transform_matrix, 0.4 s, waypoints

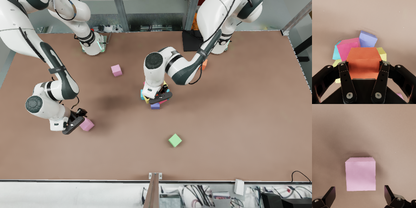R 649 -481 84, 0 0 -100, 73 -68 0, 88. L 511 14 169, 0 0 -100, 35 -94 0, 57. Camera 830 28 935, -33 -2 -94, 0 100 -2
right matrix: 0.684 0.730 -0.005 0.649 0.730 -0.684 -0.003 -0.481 -0.005 -0.002 -1.000 0.084; gripper: 0.088
left matrix: 0.938 0.345 -0.003 0.511 0.345 -0.938 0.003 0.014 -0.002 -0.003 -1.000 0.169; gripper: 0.057

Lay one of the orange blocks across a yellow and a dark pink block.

right matrix: 0.683 0.731 0.001 0.652 0.731 -0.683 -0.002 -0.479 -0.001 0.002 -1.000 0.036
left matrix: 0.939 0.345 0.000 0.511 0.345 -0.939 0.000 0.015 0.000 0.000 -1.000 0.154; gripper: 0.016
